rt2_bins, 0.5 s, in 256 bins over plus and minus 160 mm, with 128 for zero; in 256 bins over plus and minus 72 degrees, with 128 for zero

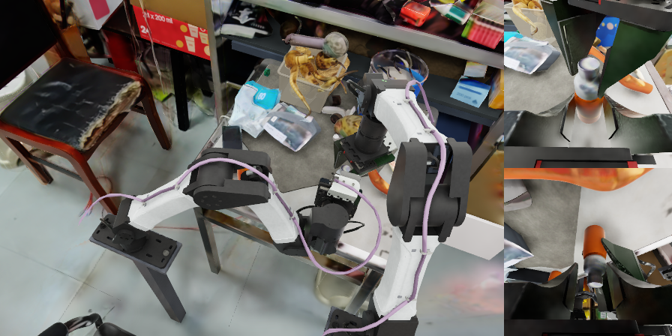R 325 -119 97, 3 0 -100, -68 -73 -3, 48. L 313 -118 55, 100 5 0, 5 -100 0, 44. Camera -251 -122 854, 53 23 -81, 39 -92 0

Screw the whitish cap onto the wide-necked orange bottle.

0 128 128 128 128 128 127 116 128 128 128 128 128 128 255
